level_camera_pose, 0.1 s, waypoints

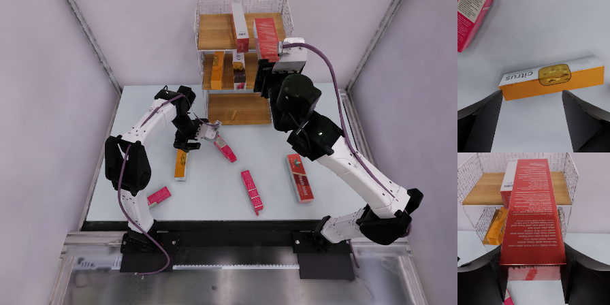R 102 451 512, -7 -7 100, 100 3 7, 53. L -161 817 525, 30 95 -3, -25 5 -97, 73. Camera 947, -1 86 50, 100 2 0
R525613378493493600600503507053 L460704381530595497475505403073

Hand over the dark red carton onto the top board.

R528615389495496600600499505012 L474709387510599494442501419072
